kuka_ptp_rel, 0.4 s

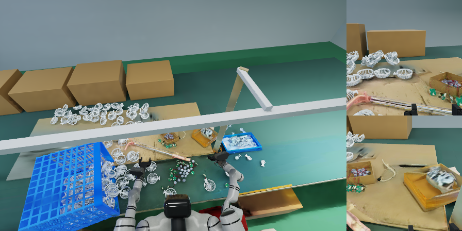R joints 22 117 -52 -72 -135 -59 128, 522 -315 176, 77 23 -60, 28 -96 0, 62. L joints -2 -121 97 72 66 3 -79, 518 238 170, 95 -12 -28, -13 -99 -1, 62. Camera -86 5 1393, 66 -1 -75, -4 -100 -3

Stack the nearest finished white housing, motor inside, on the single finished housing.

R: PTP_REL {A1 -2.27, A2 2.81, A3 -3.62, A4 -8.99, A5 -6.59, A6 -6.83, A7 5.75}
R: GRIP(27.6)
